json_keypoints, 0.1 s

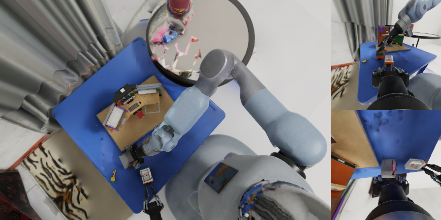R 368 213 72, 23 66 -71, -94 33 0, 64. L 210 221 52, 77 -45 -46, -49 -87 4, 21. Camera 267 52 1304, 10 -11 -99, -73 -69 0
{"right": {"points": [339.6, 133.1, 157.2, 407.3, 198.8, 72.0, 328.0, 226.6, 71.8]}, "left": {"points": [117.8, 275.3, 107.2, 199.7, 203.2, 53.2, 219.9, 239.1, 51.7]}}

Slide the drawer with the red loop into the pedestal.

{"right": {"points": [339.8, 133.0, 157.2, 388.1, 205.5, 72.0, 347.5, 219.8, 71.9]}, "left": {"points": [125.1, 282.4, 106.2, 216.9, 229.5, 48.9, 225.0, 247.8, 48.4]}}
